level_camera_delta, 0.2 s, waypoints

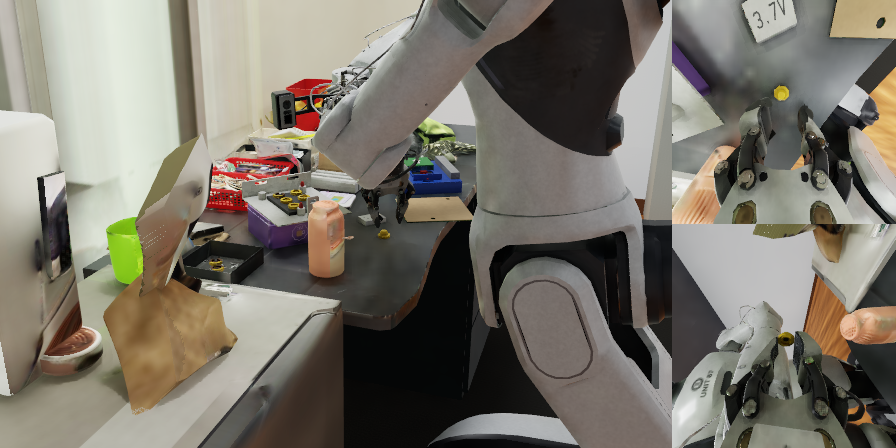R -21 305 1249, -22 10 -97, 2 100 9, 21. L 97 498 1359, 2 97 24, 99 -4 11, 33. Camera 543, 0 35 94, 100 1 0

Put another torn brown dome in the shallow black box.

R500500500500500500491 L496502505498498503501
